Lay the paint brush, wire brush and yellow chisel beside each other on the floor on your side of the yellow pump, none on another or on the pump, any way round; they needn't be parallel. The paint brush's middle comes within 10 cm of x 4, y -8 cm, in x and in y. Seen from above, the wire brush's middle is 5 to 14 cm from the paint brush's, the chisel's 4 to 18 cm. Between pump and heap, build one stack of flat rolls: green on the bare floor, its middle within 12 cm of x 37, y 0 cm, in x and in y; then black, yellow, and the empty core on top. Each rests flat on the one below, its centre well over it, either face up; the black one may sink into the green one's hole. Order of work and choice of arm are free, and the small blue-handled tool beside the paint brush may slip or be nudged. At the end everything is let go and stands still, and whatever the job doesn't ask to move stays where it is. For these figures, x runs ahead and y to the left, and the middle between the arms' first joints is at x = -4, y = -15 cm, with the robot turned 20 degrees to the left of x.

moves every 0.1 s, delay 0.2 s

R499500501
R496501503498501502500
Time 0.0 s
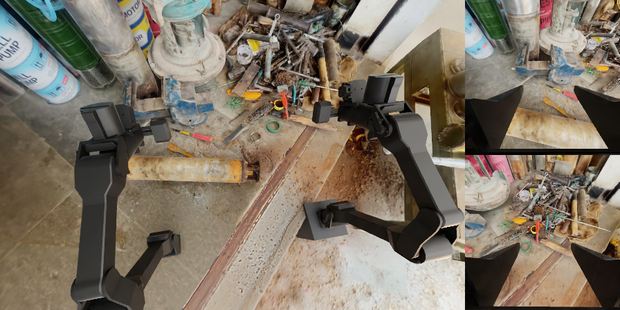C569 R581626346483568572598506517087 L434625323487561578598498518086

R493502506497503504500
R489502509495505506500
R485504511493506507500
R481506513492508509500
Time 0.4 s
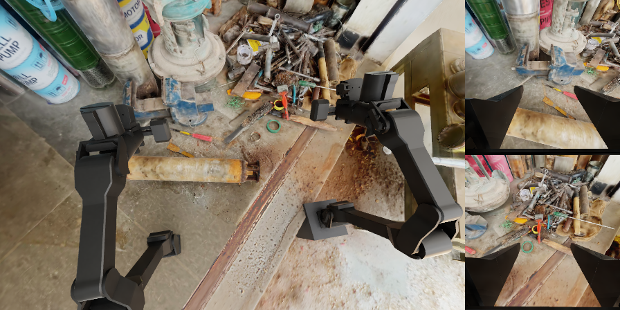C569 R578627348483570570598510515086 L434625323487561578598498518086

R477508514491509509500
R473509515490511510500
R470512515489512510500
R467515515489513509500
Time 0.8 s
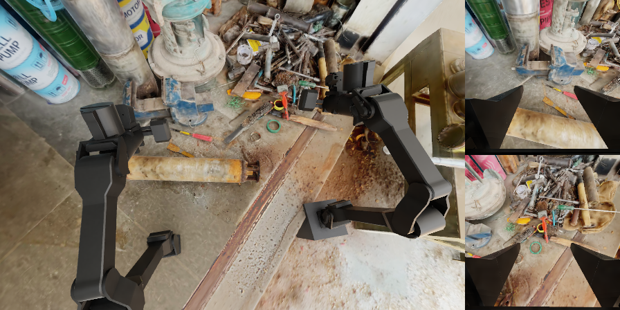C569 R569630354483577561597522499086 L434625323487561578598498518086

R464518514489514508500
R462519512490515507500
R460521510490515507500
R459524508491516506500
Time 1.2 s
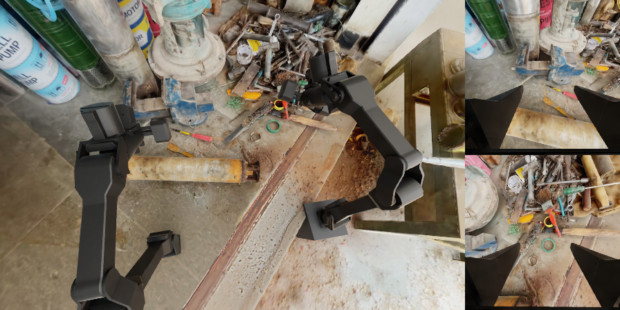C569 R556636359486584553593529478086 L434625323487561578598498518086

R459526505491516504500
R459526502492516503500
R461526500493515503500
R464526498495514502500
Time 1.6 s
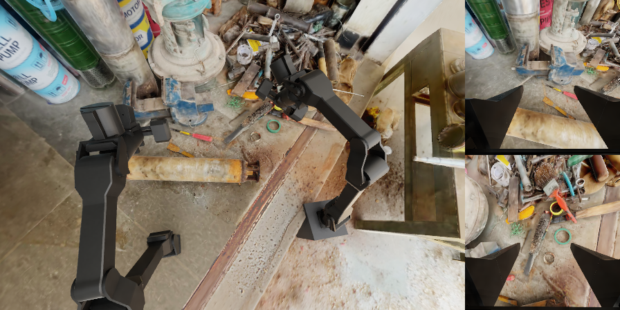C569 R540647361492589544584530454086 L434625323487561578598498518086

R466526496496514501500
R469524494497513501500
R473521493498511501500
R478518494499509500500
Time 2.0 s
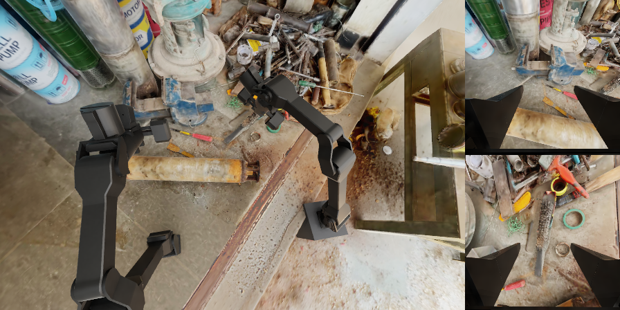C569 R525658359500592539573526437086 L434625323487561578598498518086

R482515494499507499500
R488511496499505500500
R493506498500503500500
R498502500
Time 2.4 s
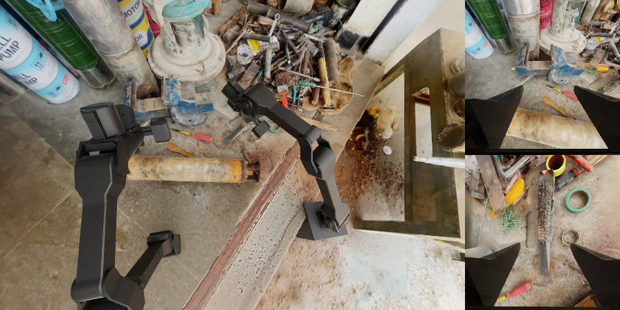C569 R517665356506593537565524428086 L434625323487561578598498518086

hold
hold
hold
hold
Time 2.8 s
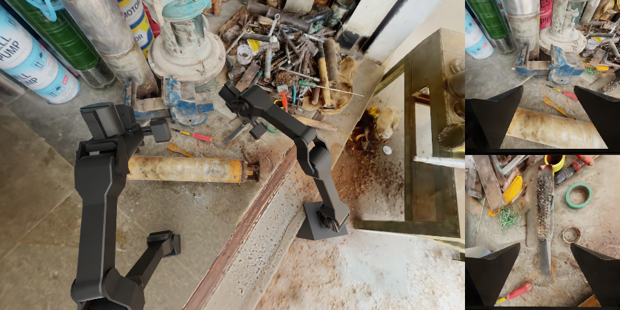C569 R516666356507593536564524427086 L434625323487561578598498518086

R505519512498500499500
R517555533496499496500
R523567538495498494500
R514540520497498496500
R502508505
R497497500
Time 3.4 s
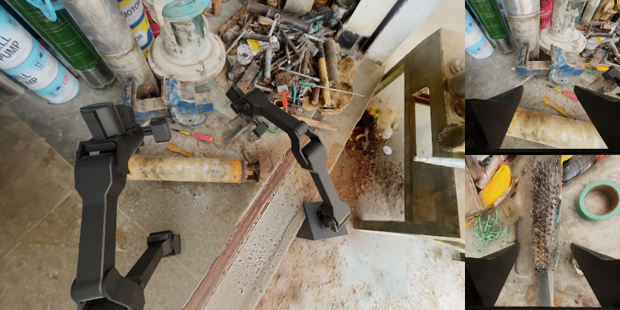C569 R523685367511594532566517427086 L434625323487561578598498518086

hold
hold
hold
hold
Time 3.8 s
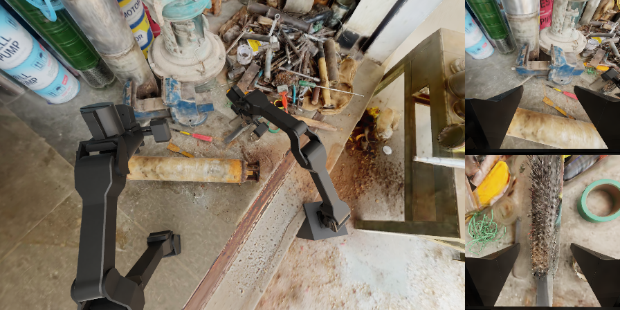C569 R522686367511594532566517427086 L434625323487561578598498518086

R500500500500500500460
R500500500500500500460
R500500500500500500460
R500500500500500500460
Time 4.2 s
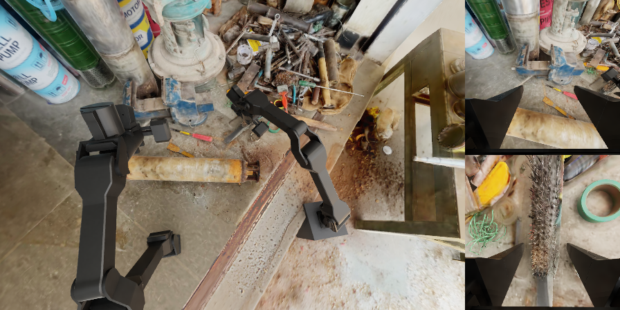C569 R522686367511594532566517427061 L434625323487561578598498518086

R500500500500500500460
R500500500500500500460
R500500500499500500460
R500500500500500500460
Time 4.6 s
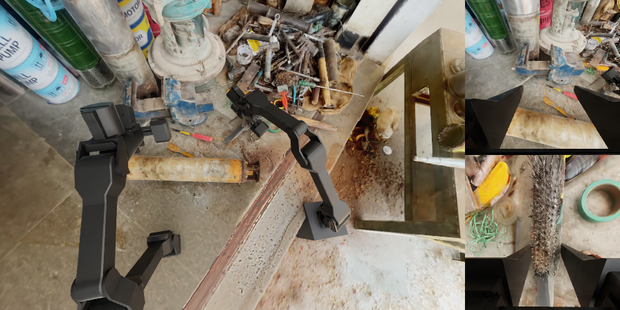C569 R522686367511594532566517427041 L434625323487561578598498518086

R500495500
R500490499
R501486499
R502486498
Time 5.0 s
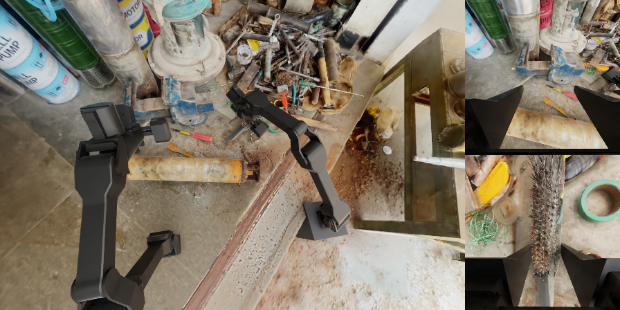C569 R522685366511594532566517427041 L434625323487561578598498518086

R502487497
R503487496
R503487496
R503487496
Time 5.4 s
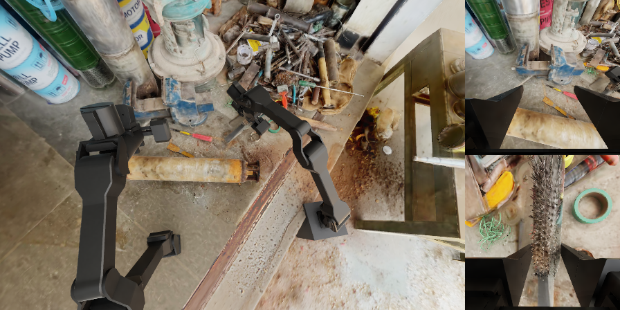C569 R523680366511594532566517427041 L434625323487561578598498518086

R502492498
R501497499
hold
hold
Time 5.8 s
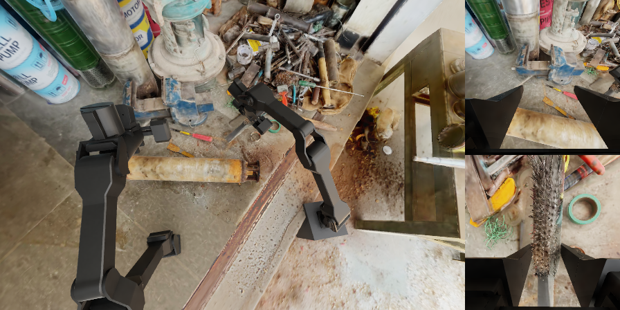C569 R524676364511594532566517427041 L434625323487561578598498518086

hold
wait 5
R493493496501497501490
R476472485503488503490
R457447467507476505490
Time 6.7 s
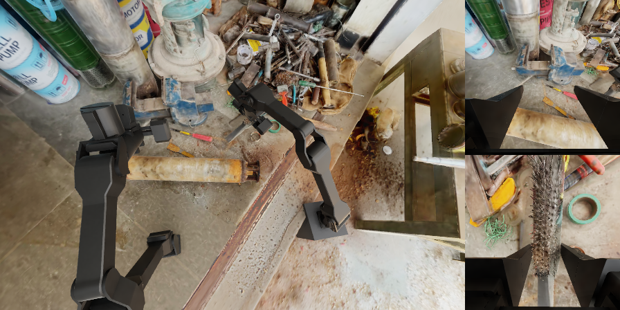C569 R524676364510594532566517427041 L434625323487561578598498518086

R445426449511465507490
R444415434513460508490
R453415426514460507490
R466423427514464507490
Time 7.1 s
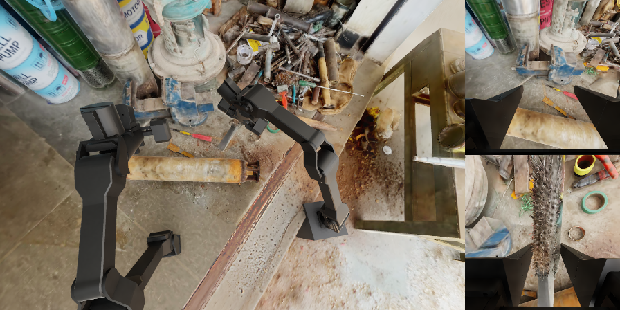C569 R506653349489590542585530458041 L434625323487561578598498518086

R479439439512471506490
R490463462508481504490
R497486485503492501490
R500499497
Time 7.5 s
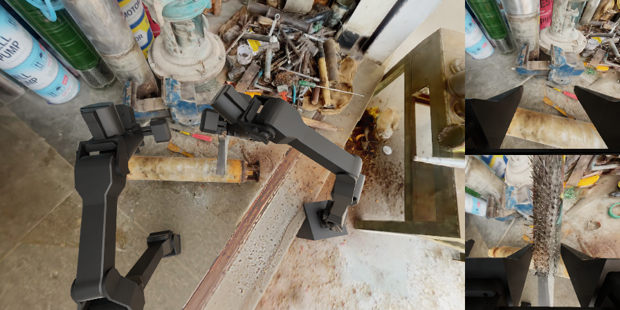C569 R494624322459580544590543506041 L434625323487561578598498518086

hold
hold
hold
hold
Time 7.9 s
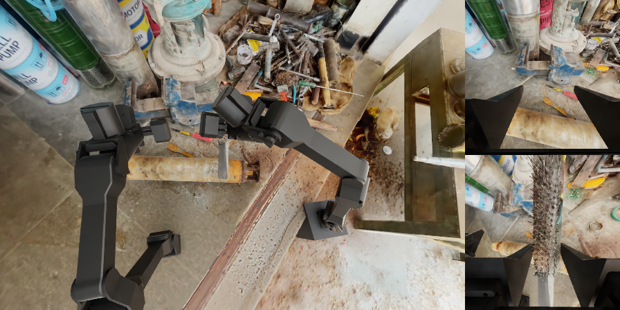C569 R494622319457580543590543510041 L434625323487561578598498518086

R496504496500498499490
R487518484500491495490
R477534467501481490490
R470552449501472486490
R471564434501466484490
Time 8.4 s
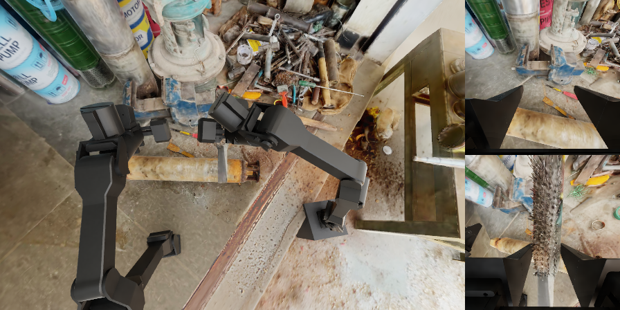C569 R491627315457581540590539517041 L434625323487561578598498518086

R478574423501461482490
R488578415502458481490
R501578413502457482490
R514575417502458483490
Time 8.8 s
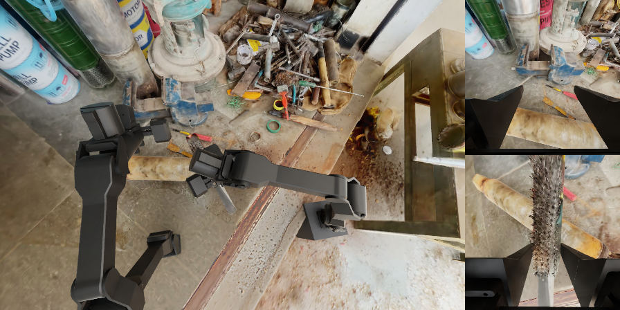C569 R483657282463591518573517566041 L434625323487561578598498518086

R524567427502462485490
R528555440502467488490
R526540456501475491490
R517524475500485494490
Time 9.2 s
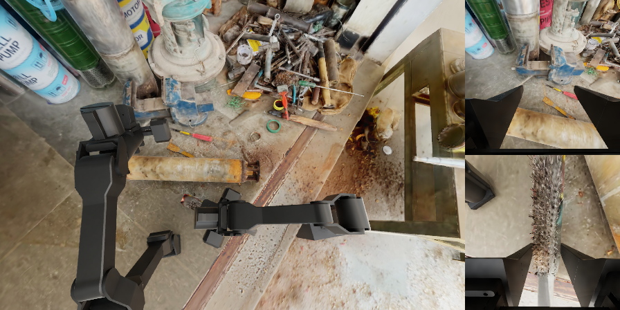C569 R492681255476597504535505594041 L434625323487561578598498518086

R507509491500494498490
R502502499
hold
hold
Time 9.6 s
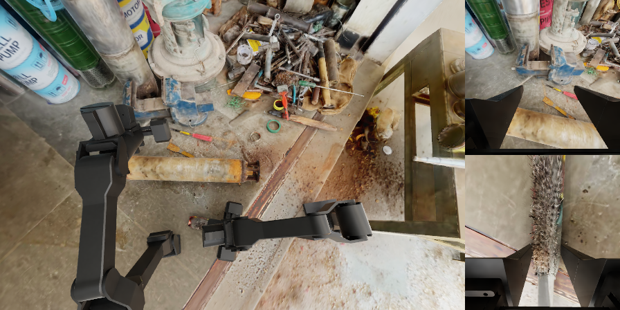C569 R499689246482598500518503598041 L434625323487561578598498518086

hold
R500499500500500500514
R500500500500500500511
R500495500500500500511
R500491500
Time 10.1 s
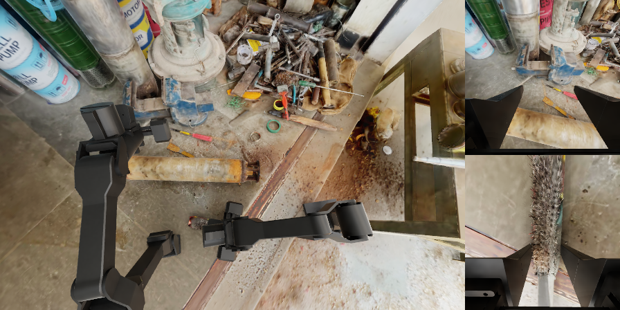C569 R499689246482598500518503598046 L434625323487561578598498518086

R500489500
R500490500
R500490500
R500489500
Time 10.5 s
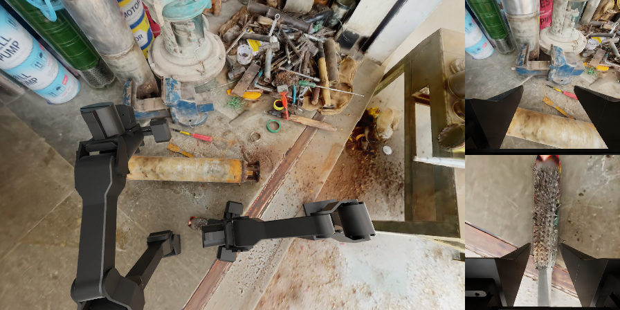C569 R499686246482598500518503598050 L434625323487561578598498518086

R500493500
R500498500
hold
hold
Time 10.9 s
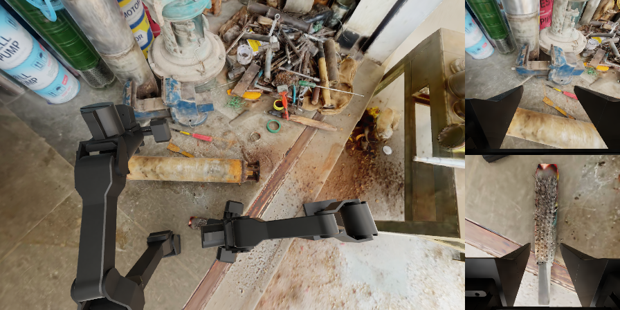C569 R499683246481598500518503598050 L434625323487561578598498518086

R498494510500502501500
R492480535500508504500
R488461566501516507500
R492448587502520510500
R502445591503521510500
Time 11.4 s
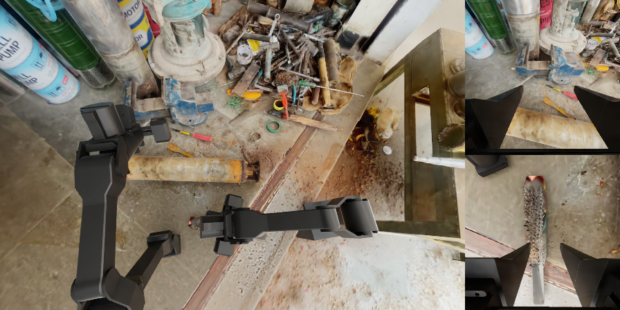C569 R496678255478598502525504597050 L434625323487561578598498518086

R511452580503518508500
R511468551502512505500
R506488520501505502500
R501498503
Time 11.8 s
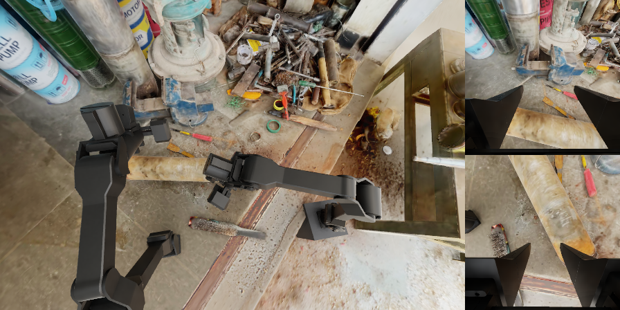C569 R495658288468594512549505587050 L434625323487561578598498518086

hold
hold
hold
R501500506501501500500
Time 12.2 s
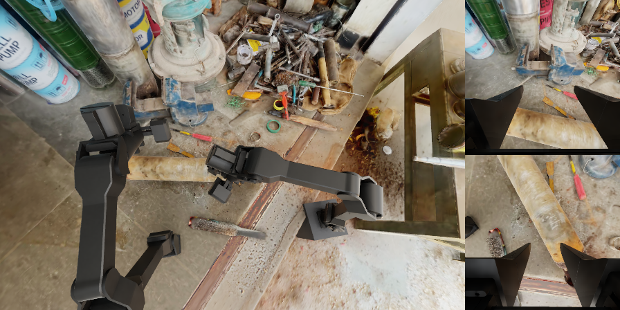C569 R496656290467594513551505586050 L434625323487561578598498518086

R504503521501505502500
R509504543502510504500
R517507563504514506500
R528507578506518507500
R541508587507521507500
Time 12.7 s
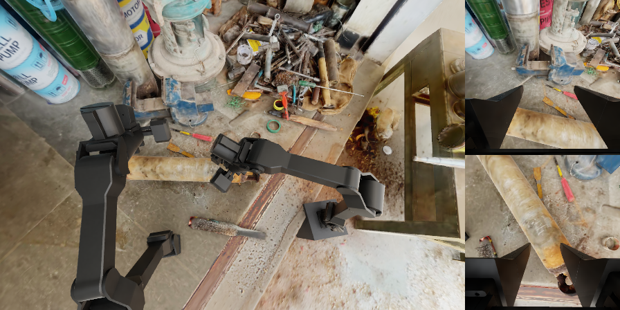C569 R498658302465592518559506581050 L434625323487561578598498518086

R554507591508523507500
R567507590510524506500
R578507584510524505500
R585505574511523504500
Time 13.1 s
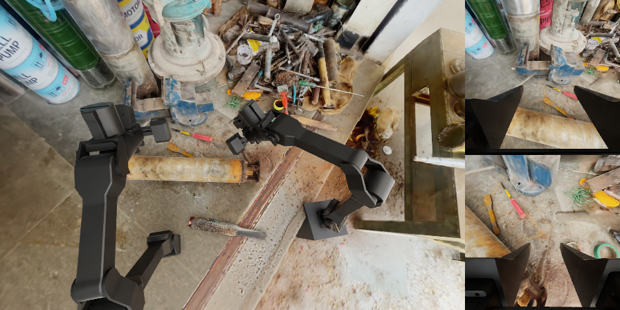C569 R517661342465584541582506557050 L434625323487561578598498518086

R588504561510522503500
R583503547510520502500
R573502534508517501500
R556501522506513500500
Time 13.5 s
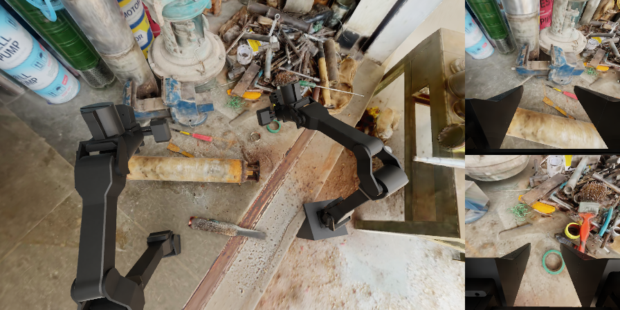C569 R547663367476577560594504533050 L434625323487561578598498518086

R534500511503507500500
R513500504502503500500
R502501500
R499500499
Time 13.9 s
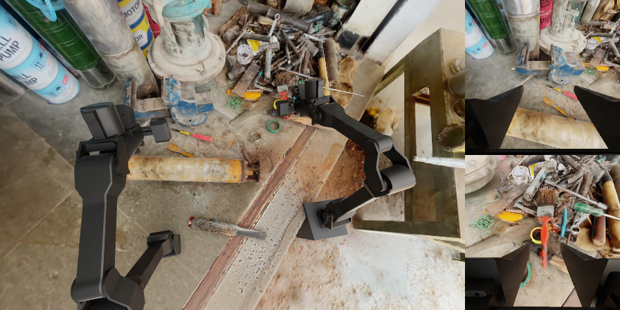C569 R566664376485572568598503518050 L434625323487561578598498518086

hold
hold
hold
hold
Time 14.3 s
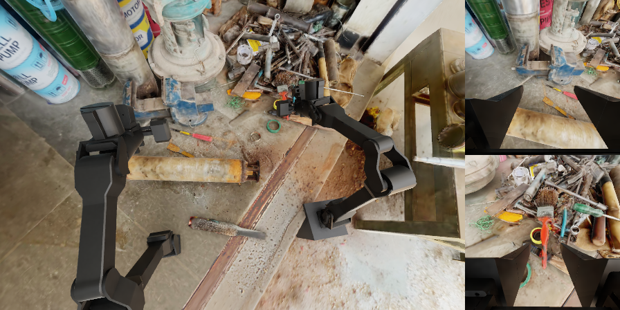C569 R565664375485571568598503518050 L434625323487561578598498518086

R499509507
R497528523
R495545533
R496540527
R498518512
R499503503
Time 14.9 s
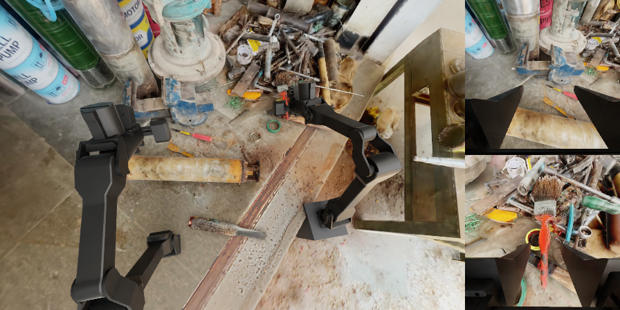C569 R564676384486572568598503517050 L434625323487561578598498518086

hold
hold
hold
R500499501500500500460
R500500500500501500460
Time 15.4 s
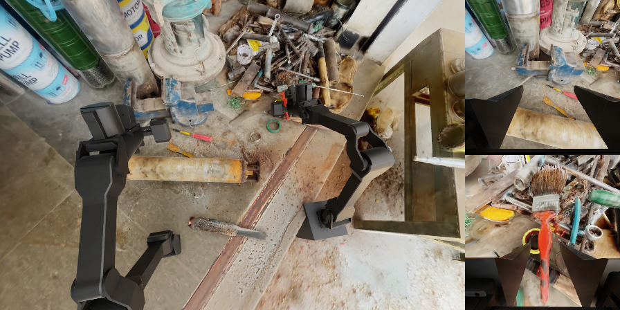C569 R564679385486572568598503518050 L434625323487561578598498518086

R499499500500500500463
R500501500500500500485
R500500500500500500488
R501501500500500500488
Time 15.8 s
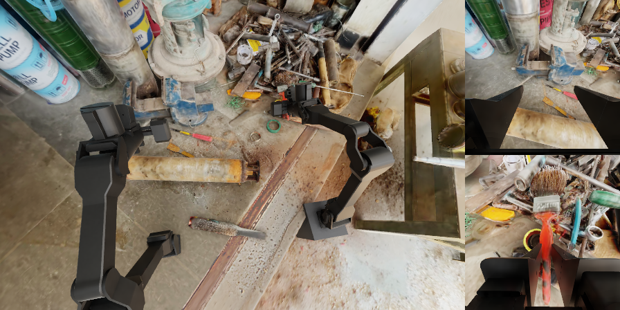C569 R564679385486572568598503518012 L434625323487561578598498518086

R499500500500500500488
R500495499
R501489499
R501487498
R500486497
R501486497
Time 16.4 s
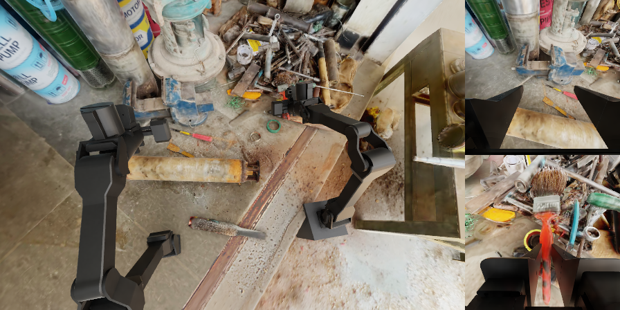C569 R564676385486572568598503518012 L434625323487561578598498518086

R501487496
R501488496
R501487496
R501491498
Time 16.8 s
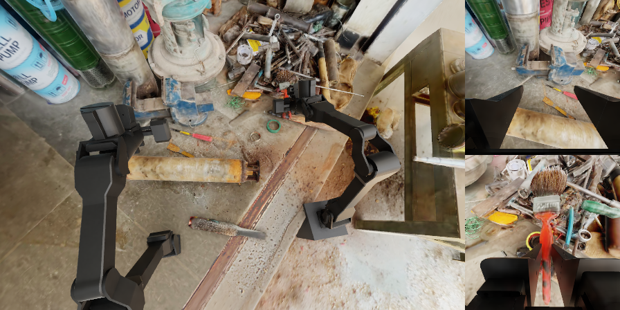C569 R564672384486572568598503518012 L434625323487561578598498518086

R500496499
hold
hold
R494499497500499500490
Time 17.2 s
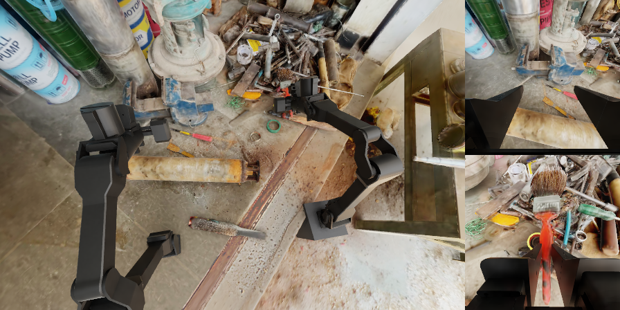C569 R564669383486572568598503518012 L434625323487561578598498518086

R477496489499495500490
R454493477497489500490
R435490462495483499490
R423487446495479498490
R418484431495475498490
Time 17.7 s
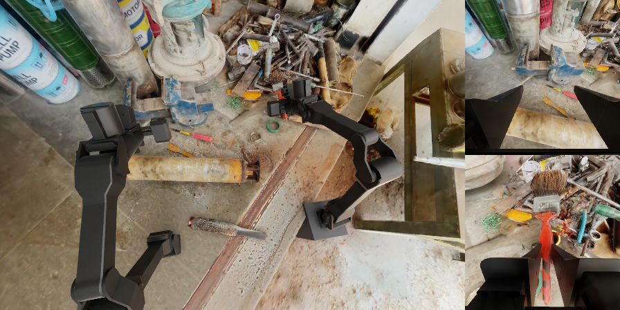C569 R553668376480574564596503527012 L434625323487561578598498518086

R418484416494473497490
R426484404494471496490
R437483396494471495490
R453484394495472494490
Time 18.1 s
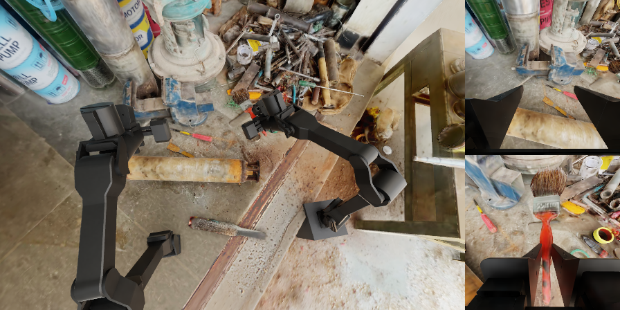C569 R518660340460580545578503563012 L434625323487561578598498518086

R467485395495472494490
R481486403496474495490
R492488415497477495490
R500490430498481496490
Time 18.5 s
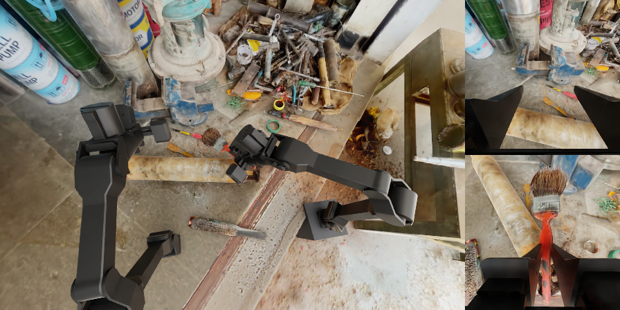C569 R506654303454585525552503585012 L434625323487561578598498518086

R504493449499486497490
R504495470499492498490
R502499489500497499490
hold
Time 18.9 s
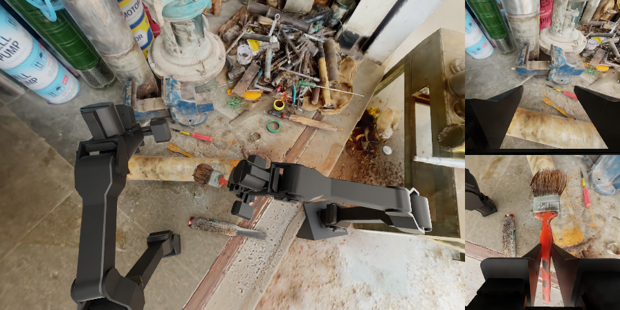C569 R507650278454588512530503595012 L434625323487561578598498518086

hold
hold
hold
R499504498
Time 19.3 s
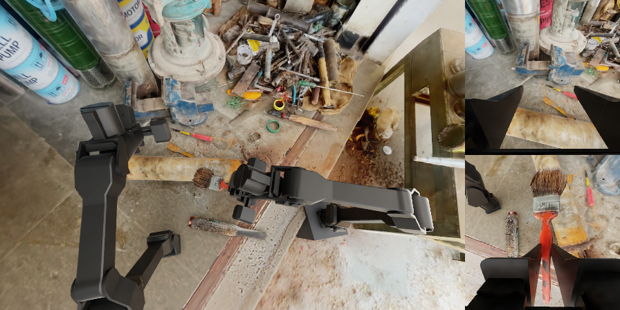C569 R507650276454588511528503596012 L434625323487561578598498518086

R496517496500499499490
R492534492499497499490
R491548488499496499490
R494556485500495499490
R499559482500495498490
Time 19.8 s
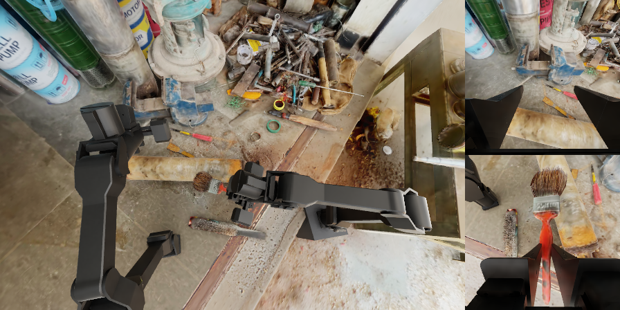C569 R505661274455589509526503597012 L434625323487561578598498518086

R505557483500495499490
R509550484499496499490
R510539487500496499490
R507523491
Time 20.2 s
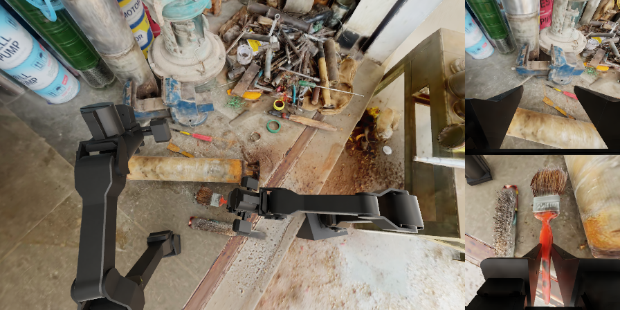C569 R507681267456589506519503598012 L434625323487561578598498518086

R503510497
R500502499
hold
hold
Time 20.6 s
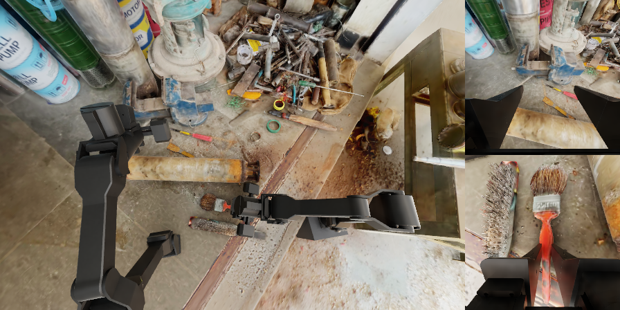C569 R510689265456590505517502599012 L434625323487561578598498518086

hold
R500500500499500500540
R500500500500500500540
R500496500500500500540
R500491499500500500537
